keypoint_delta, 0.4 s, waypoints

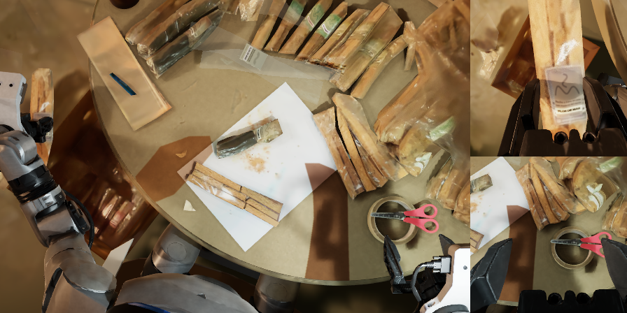R 281 666 -9, -6 61 79, 100 7 1, 84. L -382 789 219, 3 87 49, 100 0 -6, 39. Camera 858, 0 98 19, 100 0 0

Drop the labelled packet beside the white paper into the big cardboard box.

R500500500 L498494501459497508537496504
